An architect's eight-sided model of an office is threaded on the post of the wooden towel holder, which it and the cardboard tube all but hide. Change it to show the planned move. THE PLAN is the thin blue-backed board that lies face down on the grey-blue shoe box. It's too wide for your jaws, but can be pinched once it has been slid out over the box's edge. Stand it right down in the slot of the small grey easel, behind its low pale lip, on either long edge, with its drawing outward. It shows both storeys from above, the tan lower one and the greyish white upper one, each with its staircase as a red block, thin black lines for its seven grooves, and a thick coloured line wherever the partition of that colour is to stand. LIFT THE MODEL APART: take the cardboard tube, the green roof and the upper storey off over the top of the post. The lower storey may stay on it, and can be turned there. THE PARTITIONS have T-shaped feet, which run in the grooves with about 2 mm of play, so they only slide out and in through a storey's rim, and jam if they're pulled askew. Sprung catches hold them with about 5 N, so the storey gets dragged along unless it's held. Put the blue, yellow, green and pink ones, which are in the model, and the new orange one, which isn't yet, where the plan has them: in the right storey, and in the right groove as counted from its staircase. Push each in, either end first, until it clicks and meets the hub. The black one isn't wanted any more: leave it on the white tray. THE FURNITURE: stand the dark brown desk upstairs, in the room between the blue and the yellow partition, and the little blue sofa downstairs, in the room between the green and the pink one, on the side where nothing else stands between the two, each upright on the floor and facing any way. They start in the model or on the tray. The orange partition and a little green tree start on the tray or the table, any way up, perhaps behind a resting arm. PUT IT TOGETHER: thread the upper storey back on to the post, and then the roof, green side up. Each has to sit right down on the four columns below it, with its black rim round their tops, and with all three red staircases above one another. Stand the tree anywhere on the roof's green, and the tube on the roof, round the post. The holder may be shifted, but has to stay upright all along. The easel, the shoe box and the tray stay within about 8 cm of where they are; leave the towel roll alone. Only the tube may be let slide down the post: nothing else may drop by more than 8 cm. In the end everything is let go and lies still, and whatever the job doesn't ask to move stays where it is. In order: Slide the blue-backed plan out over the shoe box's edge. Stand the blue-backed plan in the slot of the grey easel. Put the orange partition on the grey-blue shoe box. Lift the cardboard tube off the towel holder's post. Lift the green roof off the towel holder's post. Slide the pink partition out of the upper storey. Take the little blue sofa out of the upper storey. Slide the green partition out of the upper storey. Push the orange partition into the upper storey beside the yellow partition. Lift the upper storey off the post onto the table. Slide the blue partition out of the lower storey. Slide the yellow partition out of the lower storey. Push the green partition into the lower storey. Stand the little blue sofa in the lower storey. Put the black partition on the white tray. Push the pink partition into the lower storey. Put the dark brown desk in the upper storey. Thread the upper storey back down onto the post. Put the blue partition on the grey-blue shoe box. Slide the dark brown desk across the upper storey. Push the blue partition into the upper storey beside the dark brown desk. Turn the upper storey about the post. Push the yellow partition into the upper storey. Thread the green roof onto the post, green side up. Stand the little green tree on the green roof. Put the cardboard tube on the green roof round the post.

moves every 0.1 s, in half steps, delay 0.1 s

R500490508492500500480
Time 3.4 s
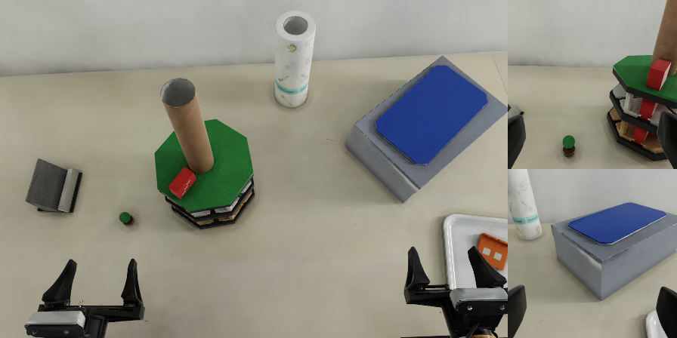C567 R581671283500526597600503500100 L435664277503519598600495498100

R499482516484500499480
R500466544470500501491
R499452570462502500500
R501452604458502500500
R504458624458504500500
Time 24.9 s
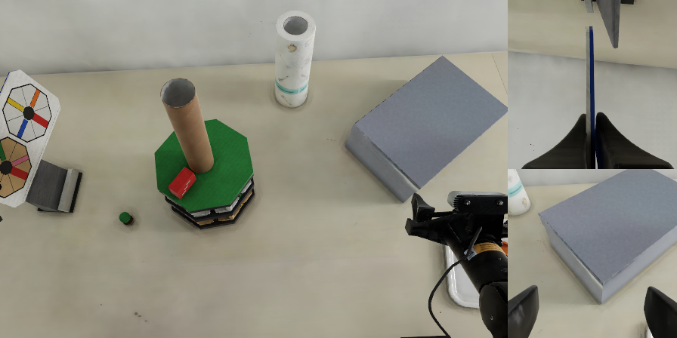C567 R581664305500559580600503497081 L375674311526547584405525516005

L476572451491482468496
L493540476497490478496
L503528488499496486496
L504522494498496490496
L504518496498498490496
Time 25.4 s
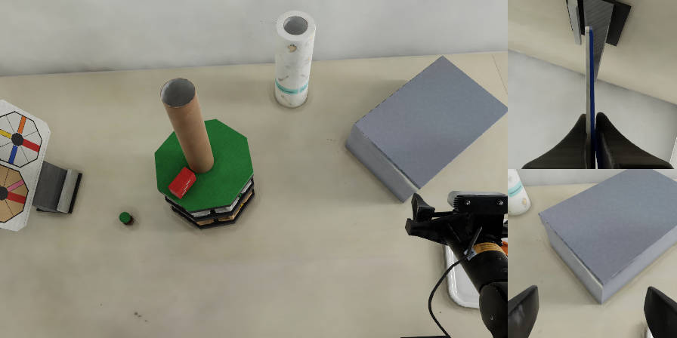C567 R581664305500559580600503497081 L372681305525547585407535508005

L504516498498498490496
L504516498498498490496
L504512498500498492496
L502506498
hold
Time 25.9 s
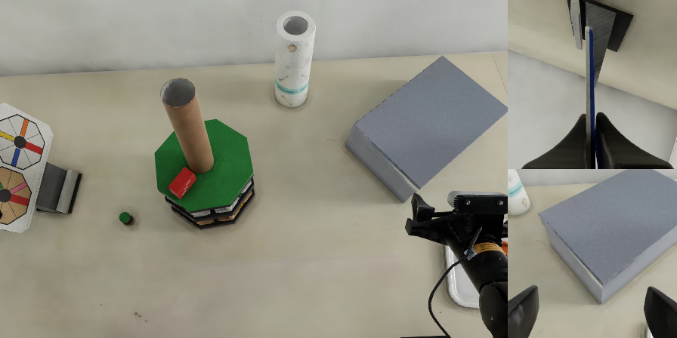C567 R581664305500559580600503497081 L373683305526546585408539507005

hold
hold
L504508500
L506518500
L512536499500502496496
L518552499498502494496
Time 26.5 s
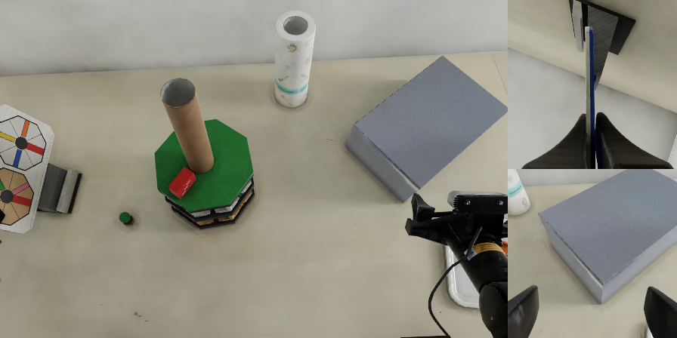C567 R581664305500559580600503497081 L373686305527545585409541507004

L520556499498502494496
L520556501498502494496
L518550501
L516544501500502498496
L514538501
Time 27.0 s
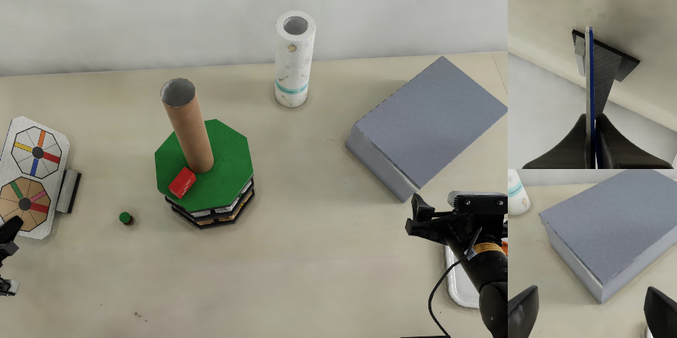C567 R581664305500559580600503497081 L377696304530544585412546507004

L514534503498502500496
L512526503
L510524502498502500496
L510524500
L510522498494502500496
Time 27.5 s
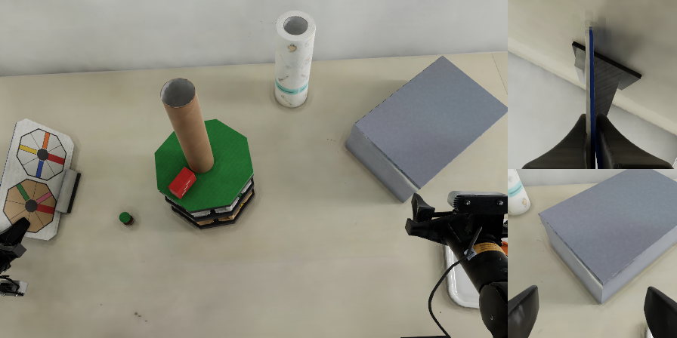C567 R581664305500559580600503497081 L378698304530541586412547508004

L508522498494504502496
L508522498494504502496
L508522498494504502496
L508522498492504502496
L508520498492504502496
L508518498494502502496
L508518498494504502496
L508516498494502502496
L508518498494502502496
L508516498494502502496
L508518498494504502496
L508518498494504502496
L508516498494502502496
L508516498494502502496
L508516498494502502496
R520506503500506496500 L508518498494502502496
R538512506498512492500 L508518498494504502496
R578528508497522486500 L508518498494504502496
R610540511495532480500 L508516498494502502496
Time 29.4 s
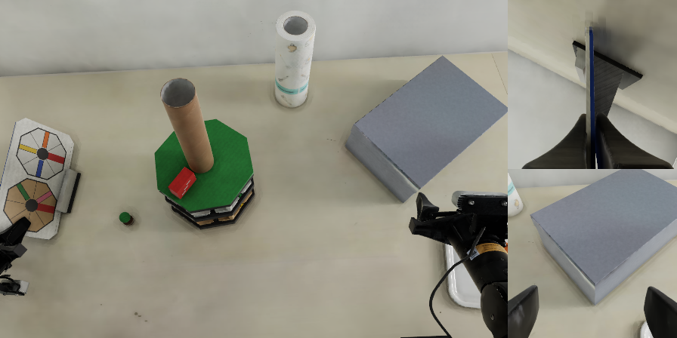C567 R587664305507558581600500491081 L378699304530541586412547508004

R630554504491534478500 L508516498494502502520
R636560496489534475500 L508516498494502502520
R631568480487530481500 L506508490496504500513
R624576470485526485500 L499478486
R604590453482520495500 L487462467504498500500
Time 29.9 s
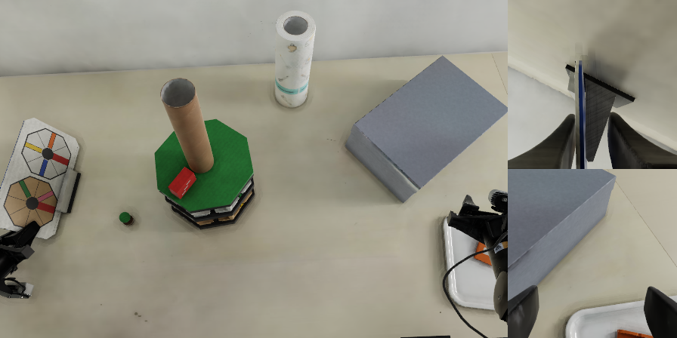C567 R615678303536562570593486465081 L380704303531547583412546507023

R591598442482514503500 L476450449502494502500
R555606432485510521500 L476444449502494504500
R525614427486506535500 L480446457502494504500
R499594440490504536500 L491456476
R486572453495502532500 L496464490506498498500
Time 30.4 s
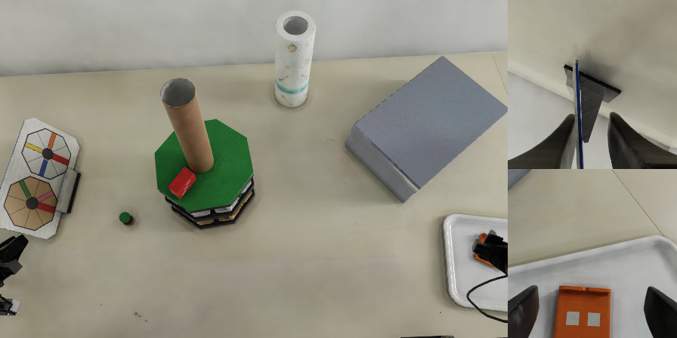C567 R628698288535573558589492456081 L376700294527551582410543502023

R487542475497500520500 L498468498508498498500
R490522490497500512500 L498468500508498498500
R492512496498500506500 L498468500508498498500
R494510498 L498468500508498498500
R494510498 L498474502506500498500
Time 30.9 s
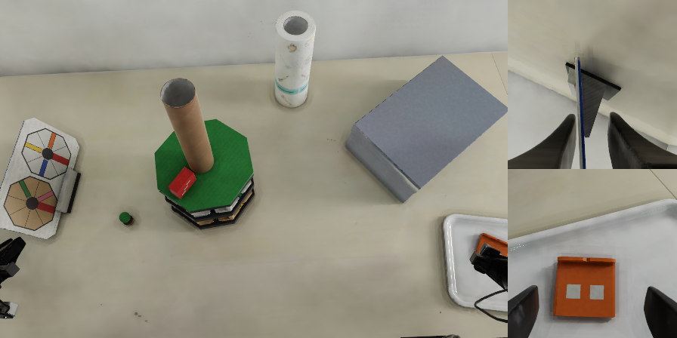C567 R627702286530575558590498456081 L376698294527549583410544503023

R494510498 L500484502
R494508498 L498492502
R496504498 L496496500
hold
hold
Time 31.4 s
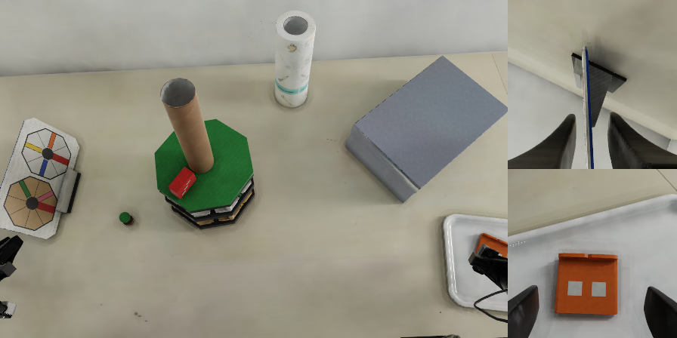C567 R627703286529576558590499456081 L376696294527548584411545503023

hold
hold
hold
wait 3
R502510506496500502500
R503522512492500506500
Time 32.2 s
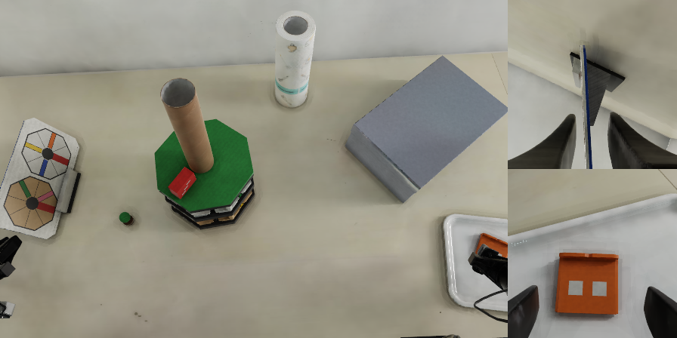C567 R626703286529577557590499456081 L376696294527548584410544503023

R507538520486502507500
R517544531482504507500
R523542531484504503500
R523538529488504501500
R521528521492502500500
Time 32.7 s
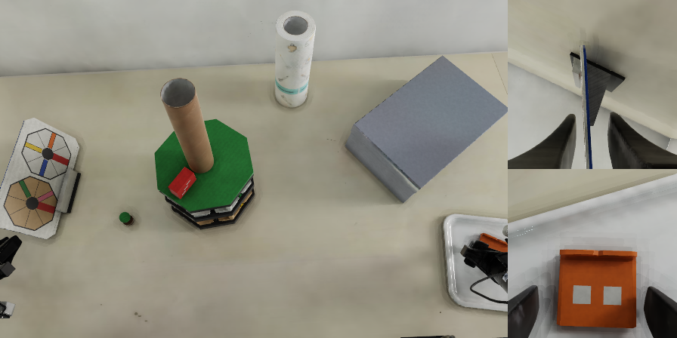C567 R626713290523585548590501456081 L376696294527548584410544503023

R517518517
R510508506496502500460
R502504498496502502460
R498504494496502502460
R500504494496502502460
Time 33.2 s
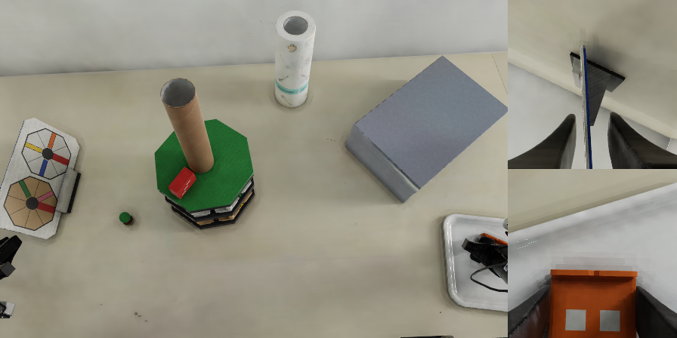C567 R629714292524584548589500455061 L376696294527548584410544503023

R498506494496500500460
R500504494496502500460
R500494494498500498490
R498484494502500498490
R500460494510502494490
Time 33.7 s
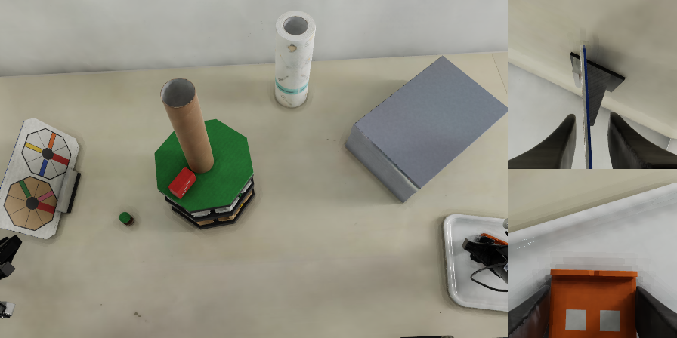C567 R628714292524585547589500455061 L376696294527548584410544503023

R502438500519500489490
R504438504521500489490
R504446506518500491490
R504462508514500495490
R504476508510500496490
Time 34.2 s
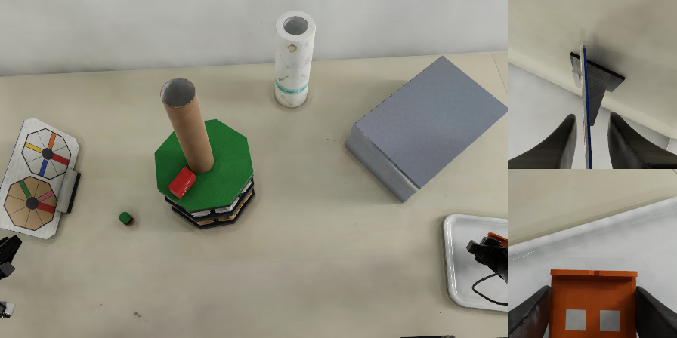C567 R628705291528579554589499455061 L376696294527548584410544503023

R504484506506498496490
R504486506506498496490
R504486506506500496490
R504486508506500496490
R504488506
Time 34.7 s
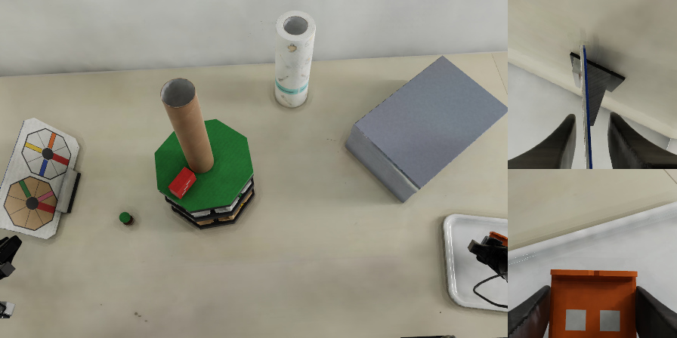C567 R628704291528578555589499455061 L376696294527548584410544503023

R504492504
R502496502
hold
hold
hold
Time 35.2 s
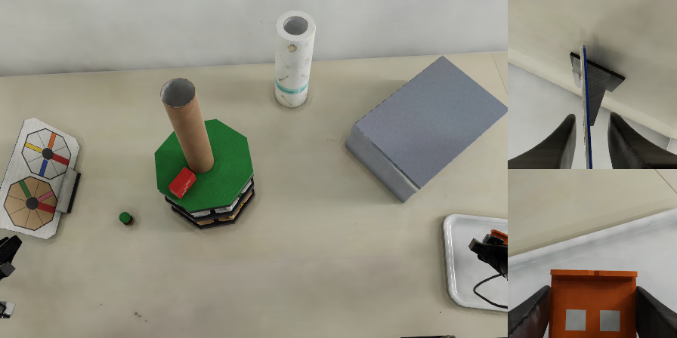C567 R628703292529577557589499455061 L376696294527548584410544503023

hold
R496496504496492494490
R492492508493484488490
R483482515487468475490
R477478521480454463490
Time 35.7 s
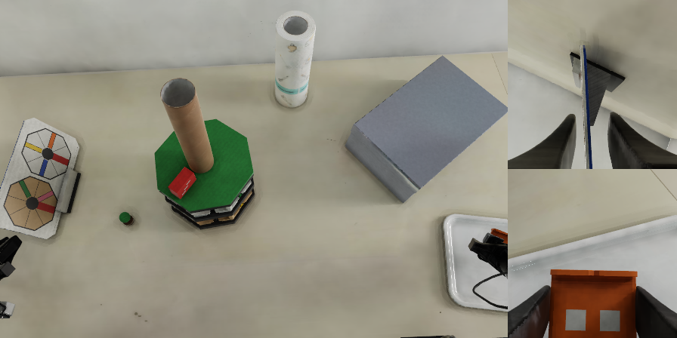C567 R627702293530576557592494461061 L376696294527548584410544503023

R475472527476446455490
R477468531474442451490
R480462533474444449490
R482460535474444447490
R482458537476444445490
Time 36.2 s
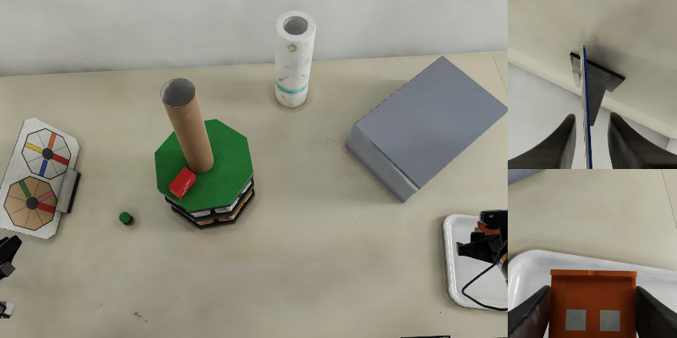C567 R621695299531576557592462502061 L376696294527548584410544503023

R482458541477446443490
R480454545479446443490
R480452547479448441490
R478452549479448441490
R478450551479450439490
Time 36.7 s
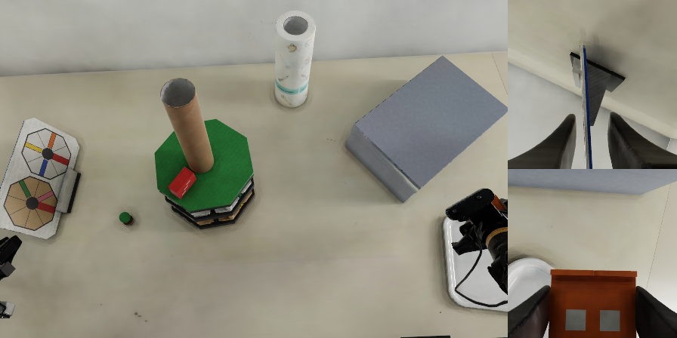C567 R614688308534573559564435542061 L376696294527548584410544503023

R474450553479450439490
R471452555481454439490
R467456557479454437490
R465462558479456437490
R461466560477456435490
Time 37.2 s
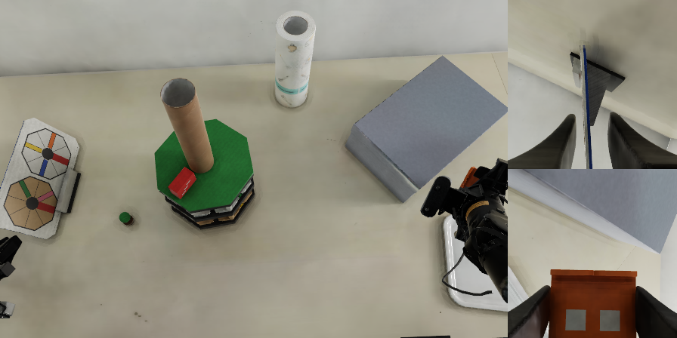C567 R605679320539566564515427566061 L376696294527548584410544503023

R457468562477458435490
R453474562477460433490
R451476562477460433490
R447482560479462431490
R443486559479462431490
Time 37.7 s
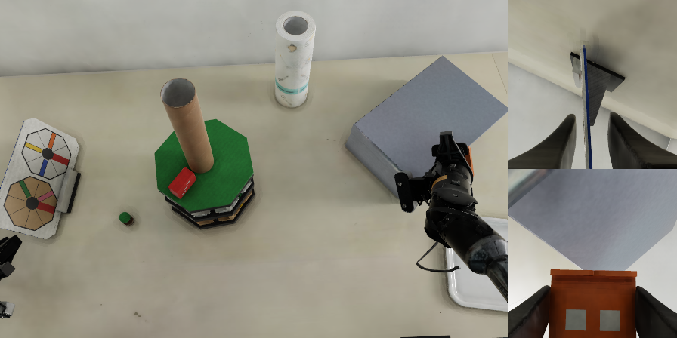C567 R594676331545559567464444574061 L376696294527548584410544503023

R437492557479464431490
R435496557479464429490
R434502551481466429490
R434508549481466429490
R446506540487474441490
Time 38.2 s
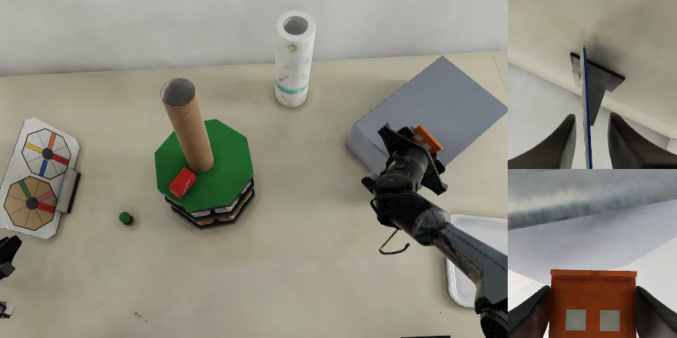C567 R578680342550549571425485564061 L376696294527548584410544503023

R458502532490480453490
R477494521497490470490
R489488514503496482490
R498486510505498488490
R500486508504500490490
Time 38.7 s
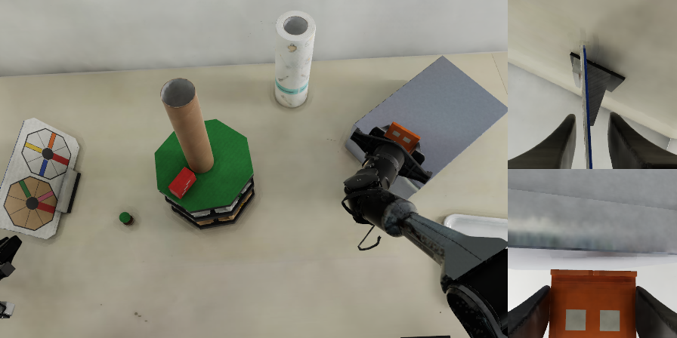C567 R575681344551546572419498559061 L376696294527548584410544503023

R500486508504500492490
R500486508504500492490
R498490506504500494490
R498494504
hold
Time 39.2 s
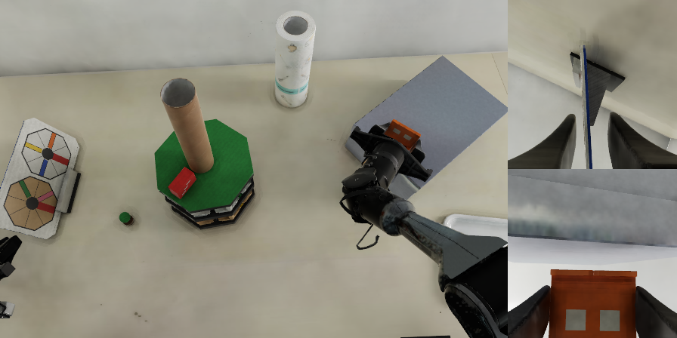C567 R574680345553543573419500558061 L376696294527548584410544503023

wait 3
R500506500
R500512500
R500520500
R500528500
R502526498
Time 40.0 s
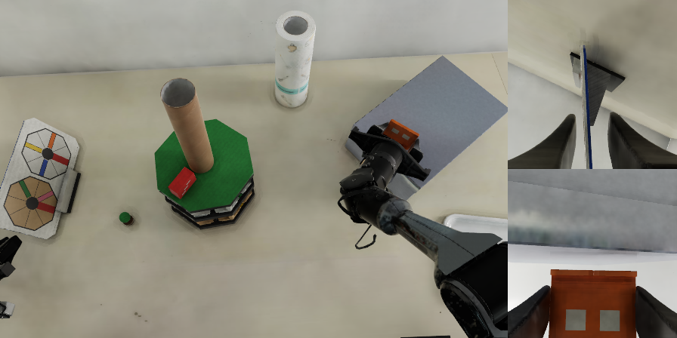C567 R574682346553543574419500558061 L376696294527548584410544503023

R502522494
R504516492
R504512492
R504508492
R504508492
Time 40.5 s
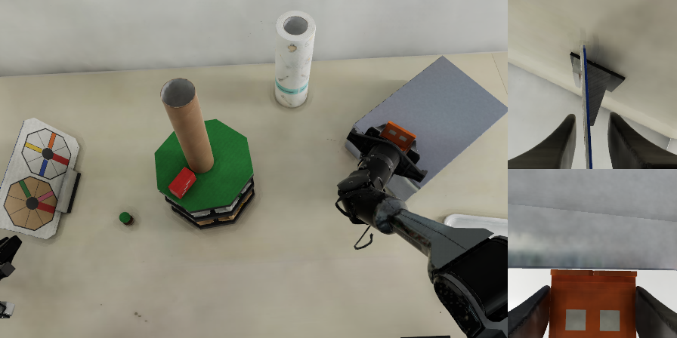C567 R574684346552542574419499558061 L376696294527548584410544503023

R504508492
R506508492
R504508494
R504506494
R504506494
R502506496
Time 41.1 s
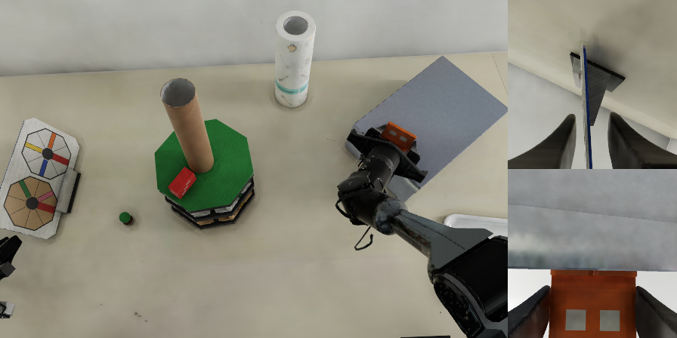C567 R574684346553542574419500558061 L376696294527548584410544503023

R502506496
R502506496
R502504496
R502504498
R500504498
R500504498
R500504498
R500504498
R498504498
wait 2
L500490504502504508540
L498482508503508518540
L493462516508516536540
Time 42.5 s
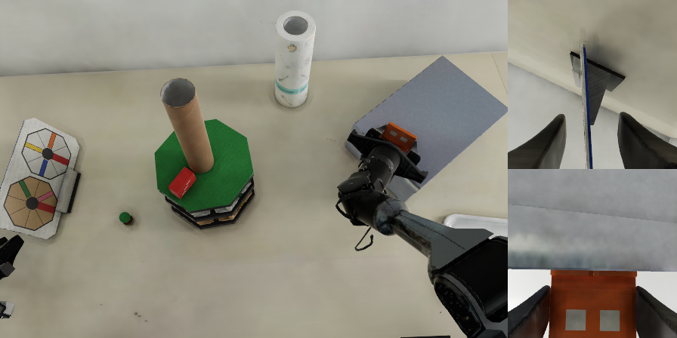C567 R574684345553542574419500558061 L375695294526548584410542504058

L493448522510524552527
L499438526511532563514
L505436528511534567500
L511436529509536568500
L515438529507536568500
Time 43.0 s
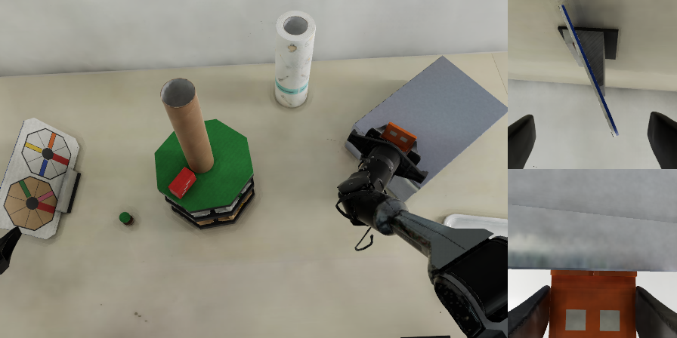C567 R574684345553542574419500558061 L375682298524550583403504525084

L521440529505536568500
L523444529505534570500
L529448527503534570500
L529450527503532572500
L531454525503530574500
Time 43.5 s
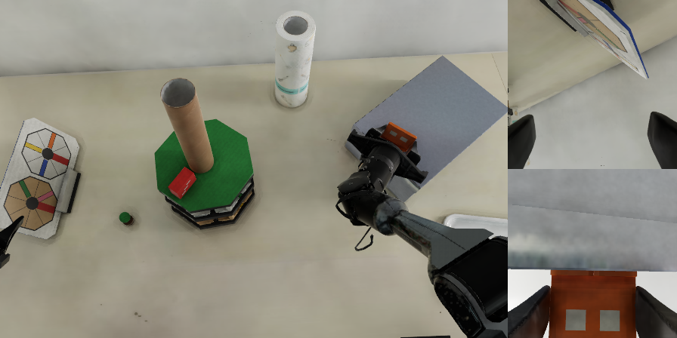C567 R574684345553542574419500558061 L384668304526555579422464551084

L533456526503530574500
L539460522503530574500
L543462520503530574500
L547466516505530574500
L551470512507530572500
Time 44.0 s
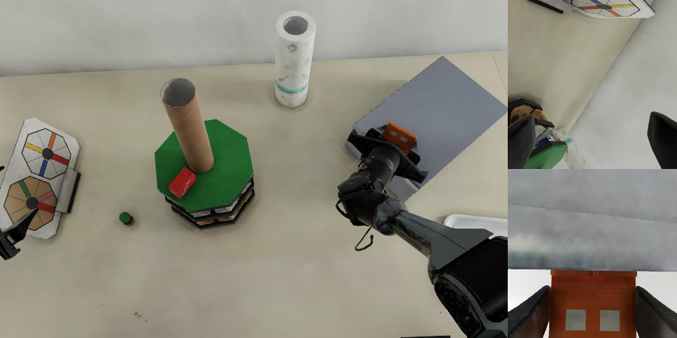C567 R574684345553542574419500558061 L398657308522564574463435567084

L554474508509530572500
L556476507511530573500
L556476505513530571500
L556476505515532571500
L554476502519532569500
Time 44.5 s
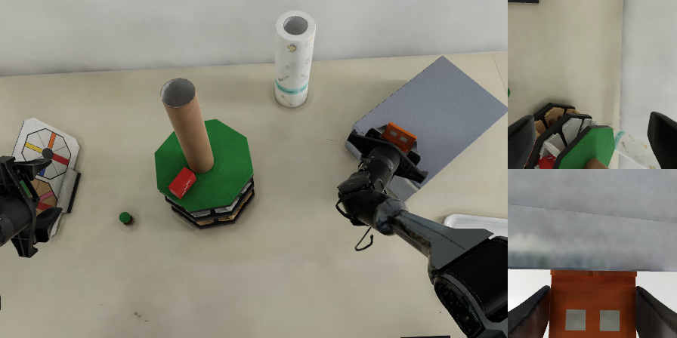C567 R574684345553542574419500558062 L416652307515568571514427567084

L554476504523534567500
R500500500500500500521 L556476507529536565500
R500500500500500500521 L558472509533538564500
R500500502500500500517 L557470513535538562500
R500484510506500498500 L559466515537540558500
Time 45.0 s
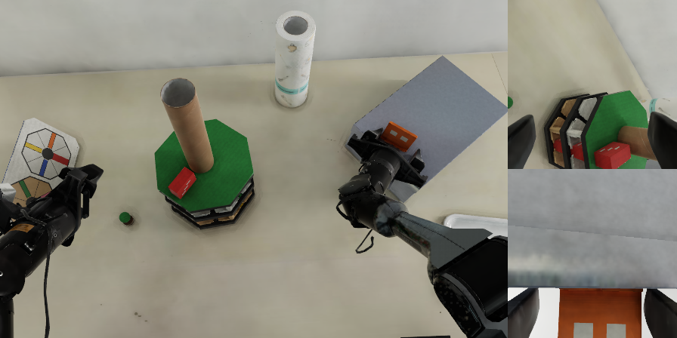C567 R575687343553545572419500559081 L433649305513565575561435546084

R497482512506498498500 L563464521540542554500
R497482512506498498500 L567460523542544552500
R497482512506500498500 L571458527542548550500
R496484510 L575456531542550550500
R494484500 L576456536542550550500
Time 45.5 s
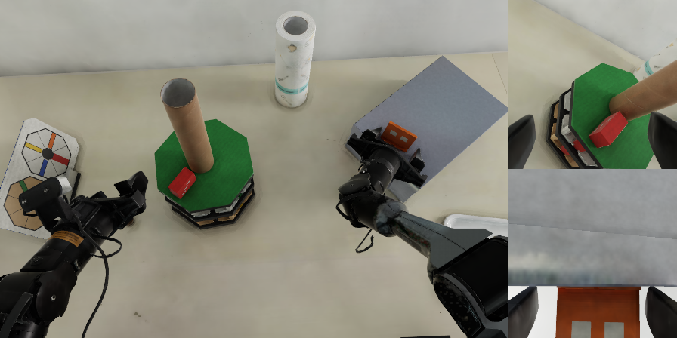C567 R574685345552544573419499559081 L448646306520557580590456509084

R491484488 L580458542540550548500
R475476467 L578458552538550550500
R464468446 L579458560538548550500
R469468441 L564462555532538540500
R478476445 L550464548529530529500
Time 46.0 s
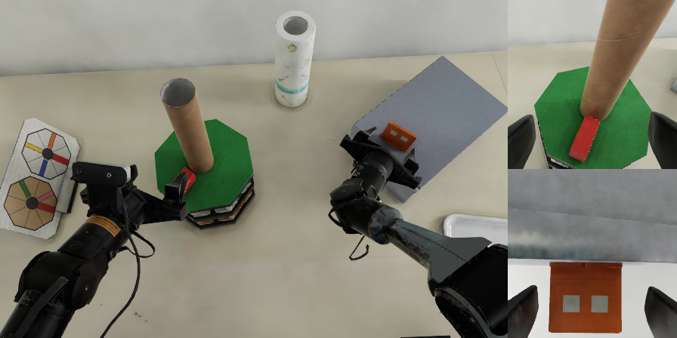C567 R568681340552542575418499557081 L463644311529555578595490472084

R492486464 L532466538523518515500
R501494478 L521470529520510505500
R507498486 L515472523518504499500
R509498488 L513474521516502497500
R507500488 L513474521516500495500
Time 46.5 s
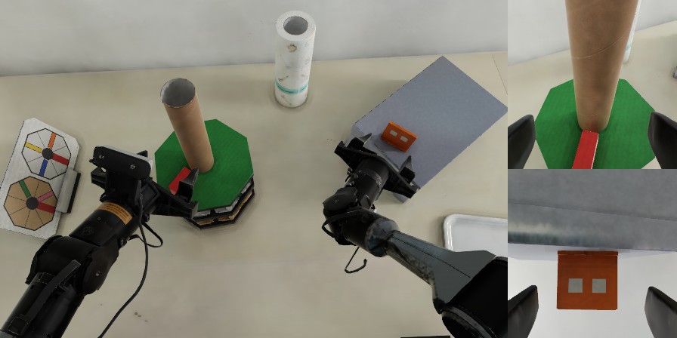C567 R566679336552542574419499558081 L465643313531555578593499464084

R506500490 L513472523516500495500
R502500494 L509474518514500495500
L505480514512500497500
L504486508508500498500
L502492504
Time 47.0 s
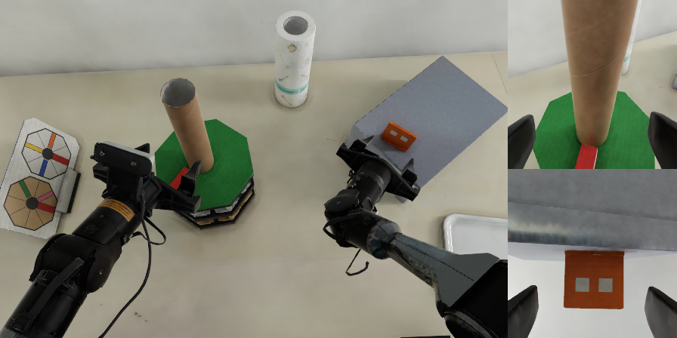C567 R567679335553542573419500559081 L467640316532549581593500464084

hold
hold
hold
L504504508
L509510514
L517520529
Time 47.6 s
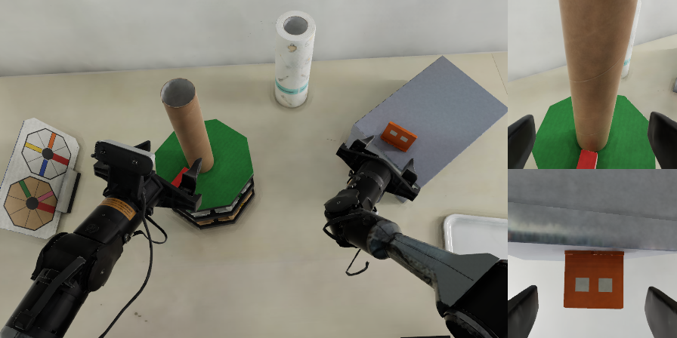C567 R567679335553542573419500559081 L467640317532549581593500464084

L522526539
L522528547
L522528547
L518524545
L518522543
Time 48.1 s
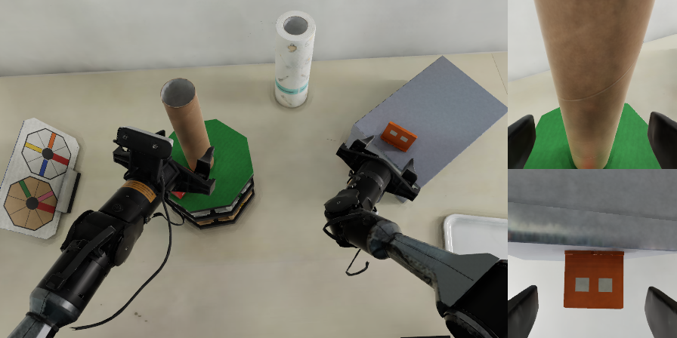C567 R567679335553542573419500559081 L472647326532549581593500464084

L513516533
L509510524
L504502510502500498460
L500496498502500498460
L498494496502500500460
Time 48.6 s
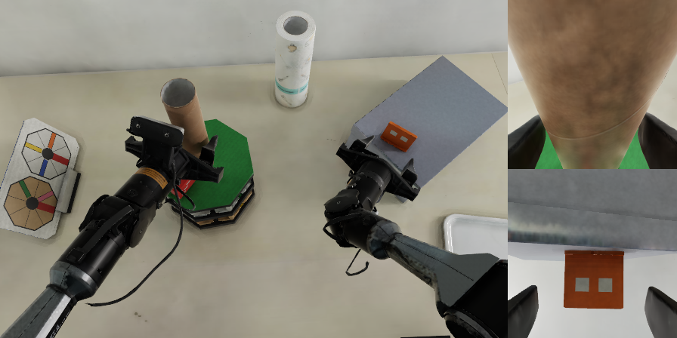C567 R567679335553542573419500559081 L474649331532548581593500464050

L496498494500500500460
L496498494500500500460
L496498494500500500460
L496488494500500500460
L496476494
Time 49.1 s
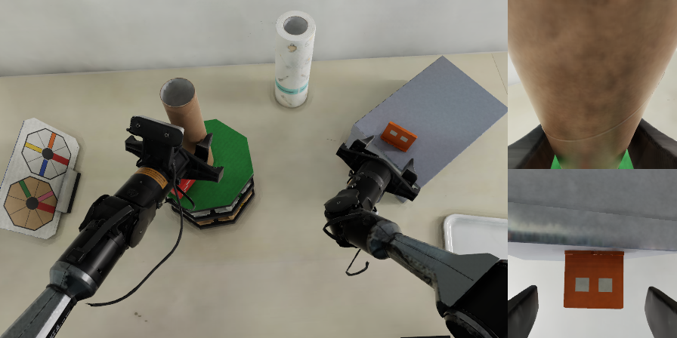C567 R567679335553542573419500559081 L474649331532548581593500464049

L496454494
L496434494
L496434494
L496446494
L496470494
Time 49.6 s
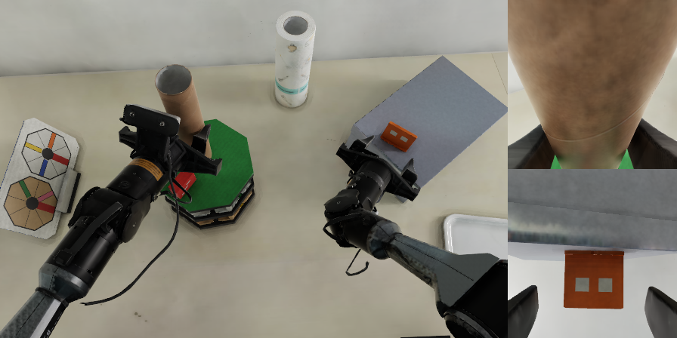C567 R567679335553542573419500559081 L474640331532548582593500464049

L496484494
L496490494
L496490494
L496490496
L496490496
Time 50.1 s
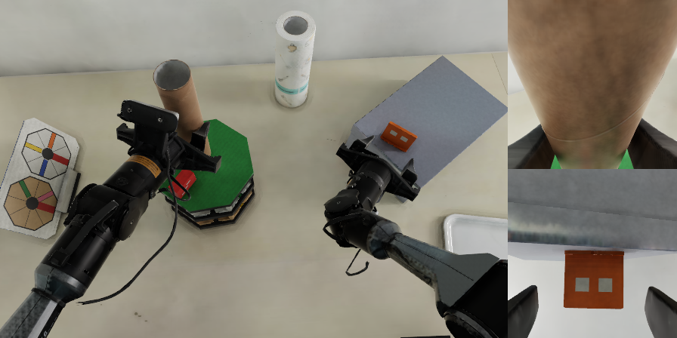C567 R567679335553542573419500559081 L474639331532549581593500464049

L498490496
L498494498
hold
hold
hold
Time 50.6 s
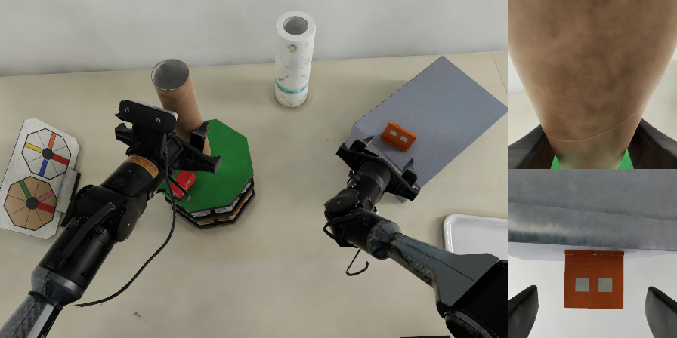C567 R567679335553542573419500559081 L474638330532548581593500463049

L500484500
L500468498
L500432498
L498406498
L498388496
L498386496
